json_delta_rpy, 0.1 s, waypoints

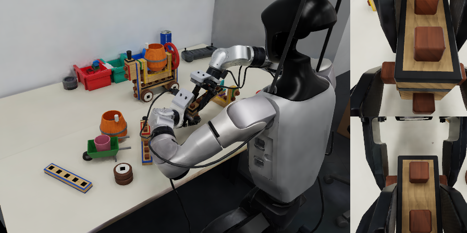R 288 46 114, -2 61 -79, 98 18 12, 31. L 291 58 81, 22 -90 -38, -97 -19 -13, 57. Camera -325 574 625, 67 -49 -57, -59 -81 0

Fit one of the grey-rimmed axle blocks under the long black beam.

{"right": {"position": {"x": 0.0, "y": 1.1, "z": 1.5}, "rotation": {"roll": 0.6, "pitch": -0.6, "yaw": 0.3}, "grip": 0.00}, "left": {"position": {"x": -0.2, "y": 0.4, "z": -1.9}, "rotation": {"roll": 0.3, "pitch": 0.4, "yaw": 0.1}, "grip": 0.27}}
